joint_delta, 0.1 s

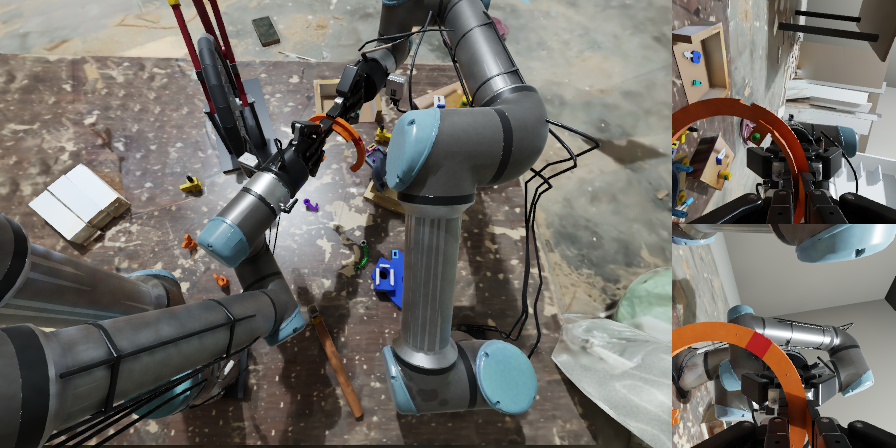R joints 93 -37 42 3 -56 -85, 486 1 330, -84 53 12, 19 8 98, 17. L joints 29 -86 145 -232 -61 76, 461 17 329, 84 -53 -12, 19 9 98, 10. Camera 82 12 780, 36 -3 -93, -1 -100 2

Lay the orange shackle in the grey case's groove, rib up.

R500500500501500500483 L500500500500500500490
